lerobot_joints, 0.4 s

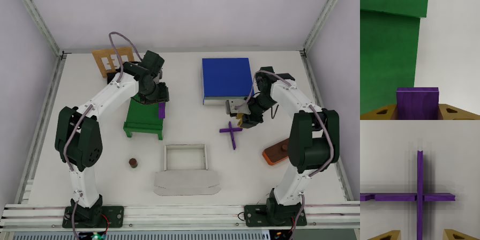R joints 4 103 75 -61 -25 -90, 323 -211 83, -1 42 -91, 100 7 2, 24. L joints -28 110 96 -55 5 -32, 390 82 130, 27 -24 -93, 1 -97 25, 23. Camera -168 6 954, 50 0 -87, -1 -100 -1
{"right_j1.pos": 4.2, "right_j2.pos": 102.6, "right_j3.pos": 74.9, "right_j4.pos": -60.8, "right_j5.pos": -25.1, "right_j6.pos": -89.6, "right_grip.pos": 26, "left_j1.pos": -28.1, "left_j2.pos": 110.5, "left_j3.pos": 95.8, "left_j4.pos": -54.7, "left_j5.pos": 4.9, "left_j6.pos": -31.6, "left_grip.pos": 25}

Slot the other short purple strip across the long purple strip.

{"right_j1.pos": 4.2, "right_j2.pos": 102.6, "right_j3.pos": 74.9, "right_j4.pos": -60.8, "right_j5.pos": -25.1, "right_j6.pos": -89.6, "right_grip.pos": 26, "left_j1.pos": -27.3, "left_j2.pos": 94.4, "left_j3.pos": 74.3, "left_j4.pos": -27.6, "left_j5.pos": 15.4, "left_j6.pos": -47.8, "left_grip.pos": 19}
